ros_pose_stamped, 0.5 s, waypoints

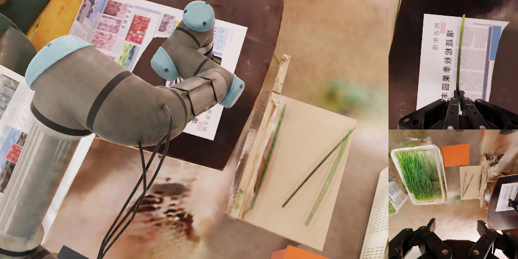R 380 -329 598, 47 4 -88, -2 100 3, 88. L 684 307 46, 0 0 -100, -26 97 0, 6. Camera 163 53 1363, 25 13 -96, 46 -89 0
right_pose: {position: {x: 0.3796, y: -0.3289, z: 0.5980}, orientation: {x: -0.009, y: 0.970, z: 0.017, w: 0.243}}
right_gripper: {position: 0.0876}
left_pose: {position: {x: 0.6837, y: 0.3068, z: 0.0456}, orientation: {x: -0.132, y: 0.991, z: -0.002, w: 0.001}}
left_gripper: {position: 0.0060}

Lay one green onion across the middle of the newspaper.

left_pose: {position: {x: 0.6545, y: 0.4886, z: 0.0273}, orientation: {x: -0.132, y: 0.991, z: -0.001, w: 0.000}}
left_gripper: {position: 0.0058}
